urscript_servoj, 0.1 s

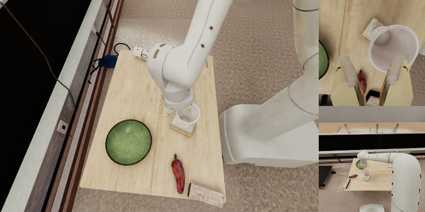R joints 3 40 58 83 -28 80 -39, 501 81 177, -11 -4 -99, -97 -23 11, 74. Camera 559 325 703, 3 -46 -89, -100 -6 0
servoj([0.0485, 0.6939, 1.0185, 1.4521, -0.4903, 1.3915, -0.6821])
rq_move(126)

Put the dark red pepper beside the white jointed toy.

servoj([0.0818, 0.6590, 1.0318, 1.4203, -0.4607, 1.4356, -0.6616])
rq_move(124)
